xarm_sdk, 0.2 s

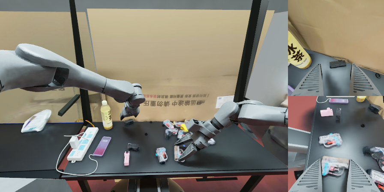R 189 -167 27, 3 58 -82, 100 -6 0, 82. L 415 136 83, 54 21 -82, 35 -94 -1, 92. Base. Camera -243 26 589, 89 0 -46, 1 -100 1
right.set_servo_cartesian([189.5, -167.2, 27.1, -179.9, -35.3, 86.3])
right.set_gripper_position(584)
left.set_servo_cartesian([415.3, 136.2, 82.9, -179.3, -35.3, 20.3])
left.set_gripper_position(652)
base.move(0.0, 0.0, 0.0)

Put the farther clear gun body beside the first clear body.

right.set_servo_cartesian([189.4, -167.7, 26.5, -179.9, -35.2, 86.3])
right.set_gripper_position(293)
left.set_servo_cartesian([420.5, 133.2, 82.6, -179.5, -35.9, 21.9])
left.set_gripper_position(650)
base.move(-0.1, 0.1, 0.0)
